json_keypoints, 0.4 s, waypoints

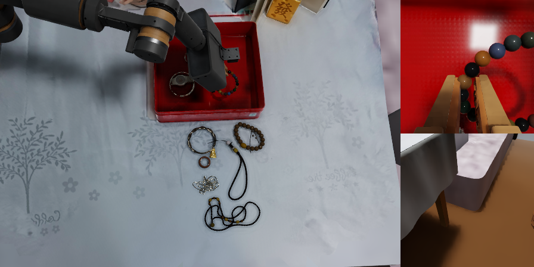R 352 -427 95, 93 0 -38, 0 -100 2, 72. L 723 184 55, 41 -15 -90, -35 -94 0, 7. Camera 501 -93 762, 15 22 -96, 90 -44 3
{"right": {"points": [241.5, -426.3, 140.4, 352.4, -380.8, 94.1, 352.6, -472.7, 95.6]}, "left": {"points": [673.7, 202.2, 162.7, 718.3, 171.1, 54.8, 727.6, 196.2, 54.8]}}

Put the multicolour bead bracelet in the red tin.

{"right": {"points": [241.5, -425.8, 140.3, 352.3, -380.2, 94.0, 352.6, -472.1, 95.5]}, "left": {"points": [673.8, 203.4, 137.7, 719.7, 175.9, 29.9, 726.7, 194.6, 29.9]}}
